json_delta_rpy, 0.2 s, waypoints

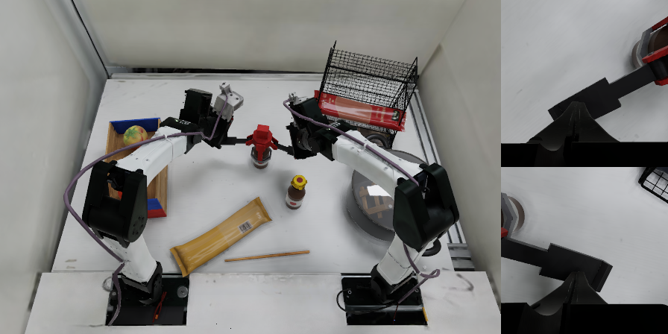R 374 -100 109, 56 14 -81, 24 -97 0, 0. L 419 116 115, 55 -48 -69, -65 -76 0, 0. Camera -155 46 951, 49 -1 -87, 0 -100 1

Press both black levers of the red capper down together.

{"left": {"position": {"x": -6.1, "y": 2.6, "z": -9.7}, "rotation": {"roll": 1.0, "pitch": 1.2, "yaw": 0.5}}}
